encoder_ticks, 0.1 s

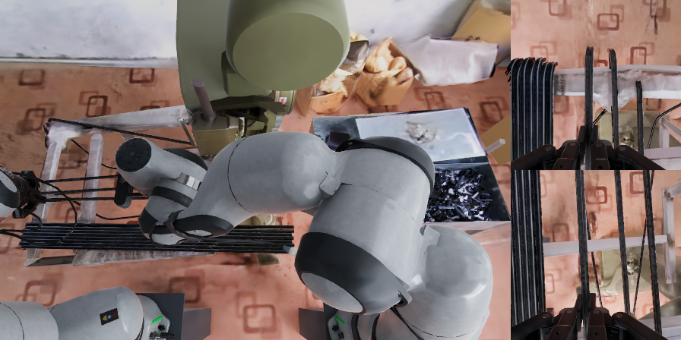R joints 39 27 20 -116 -18 145 -18, 330 228 250, 8 7 -99, 100 -3 8, 9. L joints 20 0 22 -155 -5 160 -45, 323 596 250, 10 5 -99, 99 2 10, 9. Camera 55 -19 1130, 38 0 -92, 0 -100 0
2492,2350,2276,731,1840,3695,1847,9,2274,2043,2299,284,1988,3870,1541,9

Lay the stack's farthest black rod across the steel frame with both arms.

2511,2419,2244,797,1793,3696,1846,0,2264,2113,2285,316,1904,3910,1573,0
